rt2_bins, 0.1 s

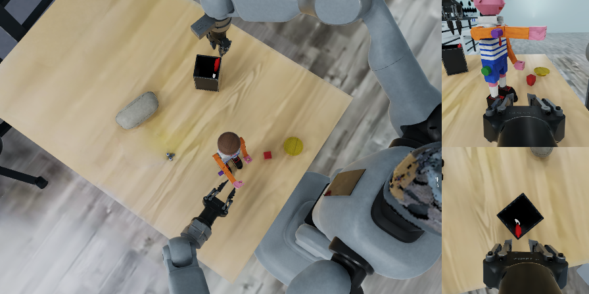R 615 -231 172, 2 2 -100, 97 -25 2, 35. L 330 104 84, 0 -93 -37, -100 0 0, 30. Camera 251 250 1356, 14 -18 -97, -82 -57 -1

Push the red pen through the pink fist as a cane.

0 128 128 126 128 130 126 165 128 128 128 128 128 128 177
